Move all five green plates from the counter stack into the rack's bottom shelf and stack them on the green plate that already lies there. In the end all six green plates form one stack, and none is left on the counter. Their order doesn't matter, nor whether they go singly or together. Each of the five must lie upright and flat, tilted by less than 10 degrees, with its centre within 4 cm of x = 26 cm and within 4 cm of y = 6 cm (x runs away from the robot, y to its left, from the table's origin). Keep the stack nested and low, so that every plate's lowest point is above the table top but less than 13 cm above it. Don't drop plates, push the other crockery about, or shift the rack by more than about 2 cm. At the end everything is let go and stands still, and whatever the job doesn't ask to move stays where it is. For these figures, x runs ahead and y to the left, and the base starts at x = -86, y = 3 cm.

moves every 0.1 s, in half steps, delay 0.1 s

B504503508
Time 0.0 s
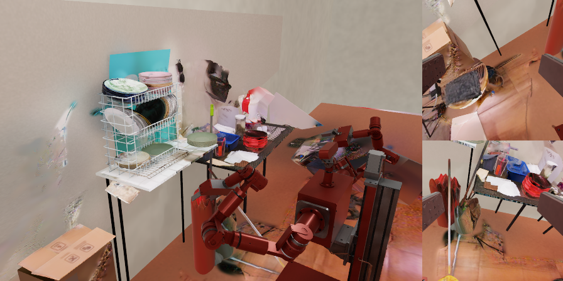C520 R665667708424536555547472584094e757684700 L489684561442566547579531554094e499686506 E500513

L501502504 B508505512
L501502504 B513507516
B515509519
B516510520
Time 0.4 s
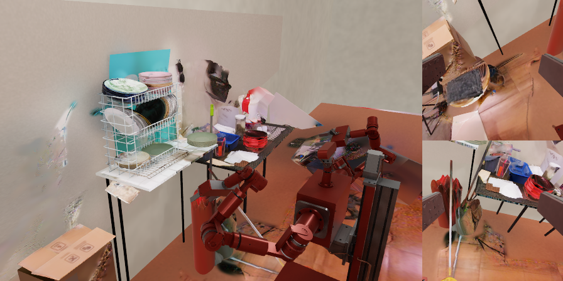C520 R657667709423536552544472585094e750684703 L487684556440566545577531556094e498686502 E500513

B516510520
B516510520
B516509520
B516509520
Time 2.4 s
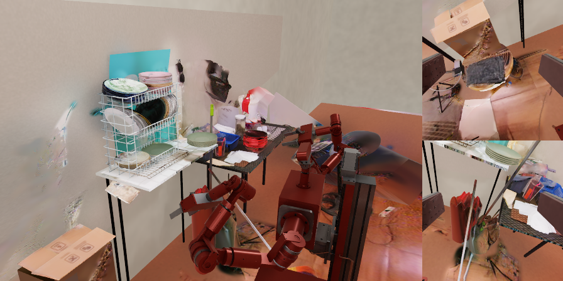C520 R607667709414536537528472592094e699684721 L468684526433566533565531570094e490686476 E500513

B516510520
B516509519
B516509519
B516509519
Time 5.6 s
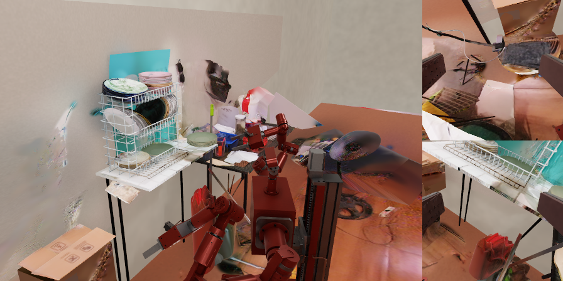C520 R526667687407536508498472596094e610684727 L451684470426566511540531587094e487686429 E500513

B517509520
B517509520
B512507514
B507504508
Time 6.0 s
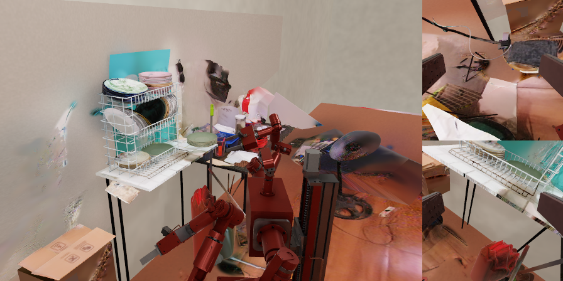C520 R517667683407536505494472596094e601684726 L450684464426566508537531588094e488686424 E500513

hold
hold
hold
hold
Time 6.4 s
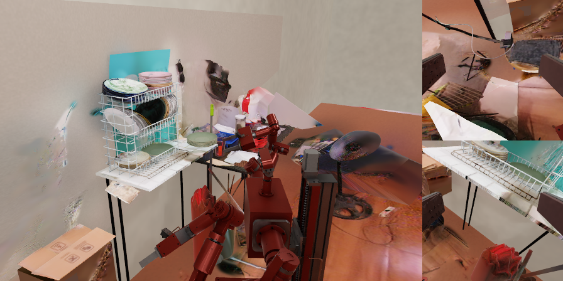C520 R516667682407536505494472596094e599684726 L450684463426566508536531588094e488686423 E491514

E202508
E202508
E249503
E319501
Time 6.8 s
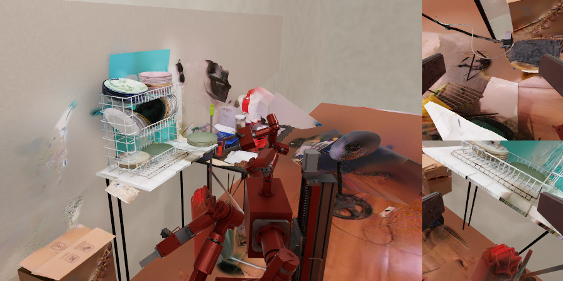C520 R516667682407536505494472596094e599684726 L450684463426566508536531588094e488686423 E467515

E391501
E463500
E494500
hold
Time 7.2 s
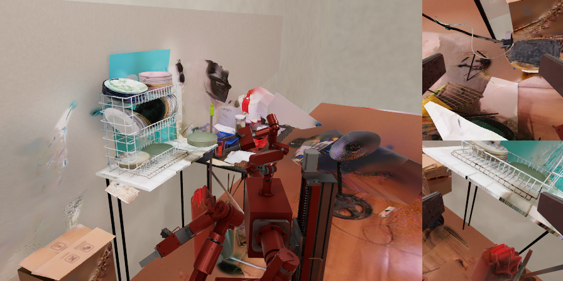C520 R516667682407536505494472596094e599684726 L450684463426566508536531588094e488686423 E440515

hold
R498502508504502497500
R494504515507504495500
R488510530513506489500
R485514544518510485500
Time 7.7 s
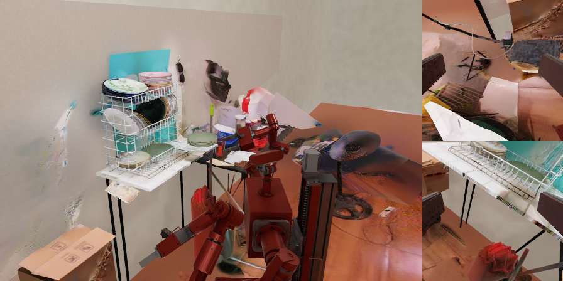C520 R515668686409539509494466594094e599682725 L450684463426566508536531588094e488686423 E440515

R481520560525514479491
R477524572530516475491
R472524580533520473491
R471526587537520470493
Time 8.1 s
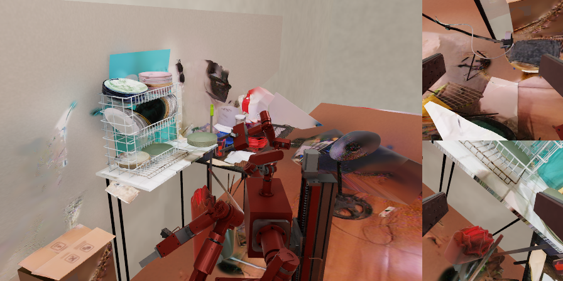C520 R509673703421552533498444583082e599672722 L450684463426566508536531588094e488686423 E440515

R471528587538520468492
R471526587535520469493e494436474
R471526587537520470492
R472526588537520470493
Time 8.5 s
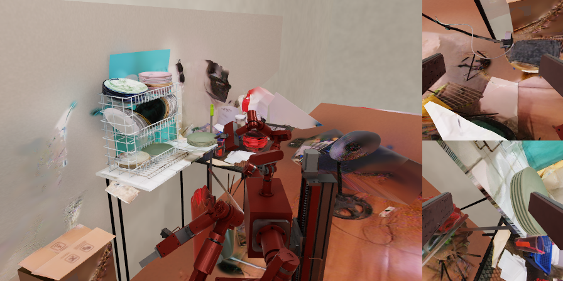C520 R503679723441555559494424565071e595659717 L450684463426566508536531588094e488686423 E440515

R474524581534518471492
R476522578533518473494
R480518562529514477495
R483516548521510482500
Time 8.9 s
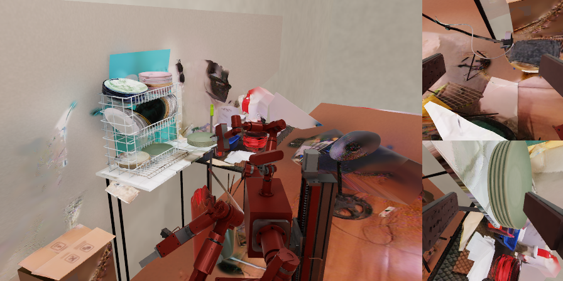C520 R498683737458549576486414548063e588648714 L450684463426566508536531588094e488686423 E440515

R489510533514508487500
R494506519509506491500
R497504510
hold
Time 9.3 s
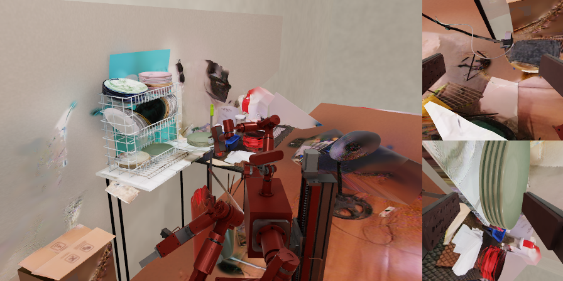C520 R497685742464546581481411542062e582644712 L450684463426566508536531588094e488686423 E440515

hold
hold
R495506509
R493510517
R487516527
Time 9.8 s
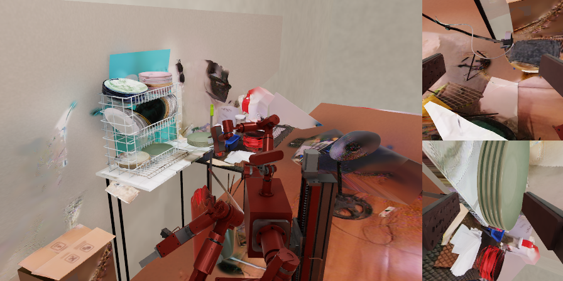C520 R496685743464545582482411541062e582644713 L450684463426566508536531588094e488686423 E440515

R483522536
R486518529499498502495
R490512522499498502495
R491508520
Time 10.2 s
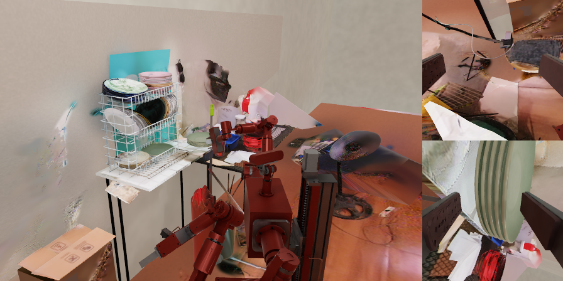C520 R493689750463545581482411542058e581647716 L450684463426566508536531588094e488686423 E440515

R491508520
R491508520500500500495
R491508520500500500495
R493508517
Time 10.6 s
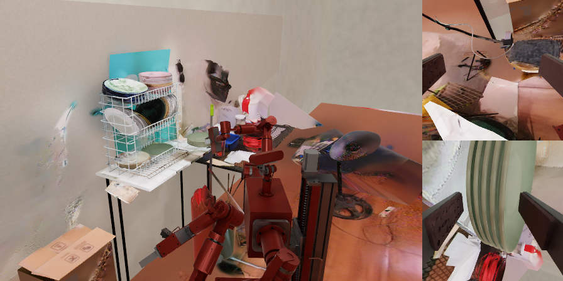C520 R491690754463545581483411542054e581649717 L450684463426566508536531588094e488686423 E440515

R494506515
R495502509500500500488
R499500502500500500488e498492495
R500498500500500500486
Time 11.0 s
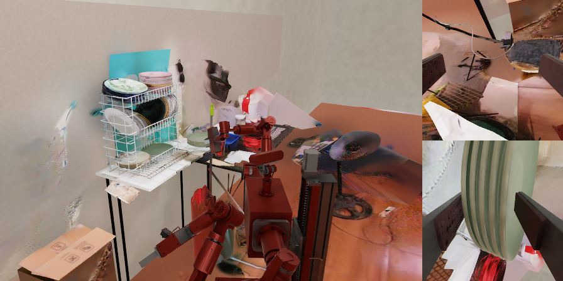C520 R490692756463546581482411542041e581650718 L450684463426566508536531588094e488686423 E440515

R500496500501500498489
R500496500500500500485
R500498500500500500487
R500500500500500500470
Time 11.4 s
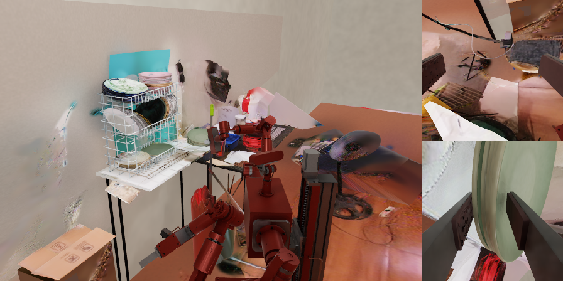C520 R490691756463546581482411542028e581649718 L450684463426566508536531588094e488686423 E440515

R500500500500500500473
R500500500500500500476
R500500500500500500476
R500500500500500500477
R500492500504500502490
R500484500508500502490
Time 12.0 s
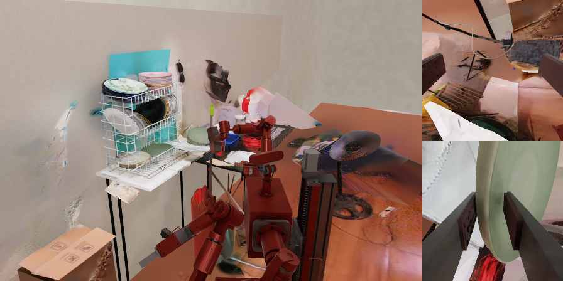C520 R490690756463544582483410541024e581649717 L450684463426566508536531588094e488686423 E440515

R500470500513500505490
R501458498518500508479
R501452498522500510479
R500450500522500510480
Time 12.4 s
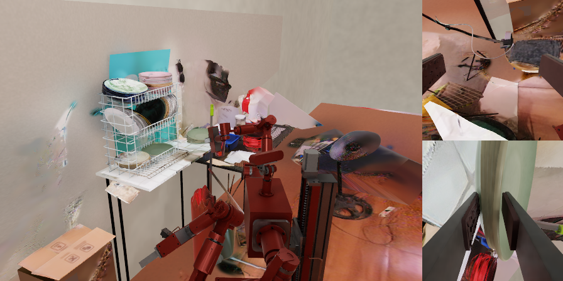C520 R490684756461533586486406530020e581647715 L450684463426566508536531588094e488686423 E440515

R500450500522500510490
R500450500521500512490
R500464500516500509490
R500476500511500504490
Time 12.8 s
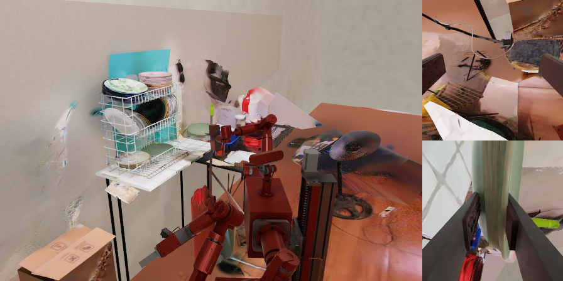C520 R490675756460518590493402517020e581644713 L450684463426566508536531588094e488686423 E440515

R500486500506500501490
R500492500
R500496500
R500496500
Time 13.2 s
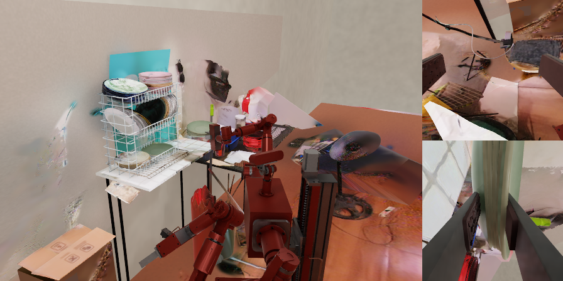C520 R490674756460516590493401514020e581644713 L450684463426566508536531588094e488686423 E440515

R500494500
hold
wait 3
R500498491
R502498480
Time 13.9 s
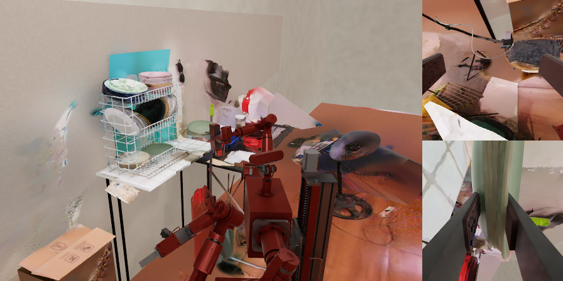C520 R491673754460515590494401514020e579642711 L450684463426566508536531588094e488686423 E440515

R504496459502502501490
R507494442
R507490424504500502490
R510488412505502503490
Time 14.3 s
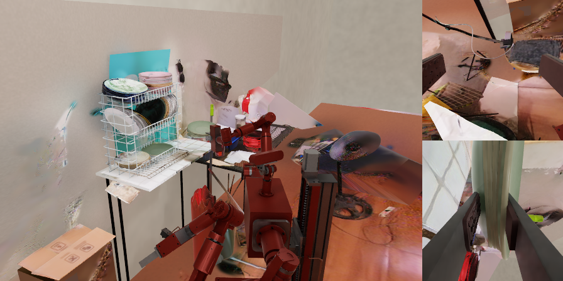C520 R492672743460514591495401513020e575635704 L450684463426566508536531588094e488686423 E440515

R504488406
R499488406505502498490
R490492406e453446385
R482494408e451460398
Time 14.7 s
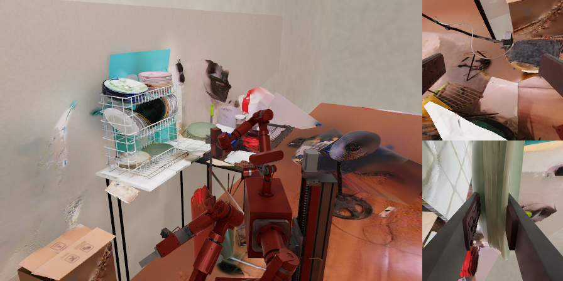C520 R492669722462511592496401511020e565624685 L450684463426566508536531588094e488686423 E440515

R472494409
R467498411502500501490
R458500413
R455500416
